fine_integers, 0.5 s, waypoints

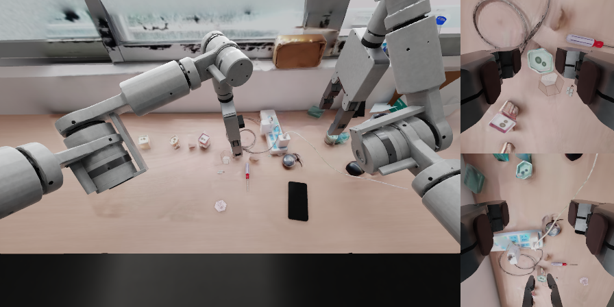R 578 -352 201, 0 -2 -100, -100 0 0, 101. L 556 -28 52, 3 -14 -99, -99 -14 -1, 66. Base. Head 0 58. Camera 65 -1 794, 53 0 -85, 0 -100 0
57794,-35177,20143,22132,-22075,282,10100,55561,-2780,5198,22987,-20066,1741,6647,0,0,0,4,10109

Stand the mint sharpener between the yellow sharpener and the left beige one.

57790,-35163,20125,22143,-22074,273,10100,55540,-2883,4321,22987,-20066,1741,7160,-1,1,1,1,10107
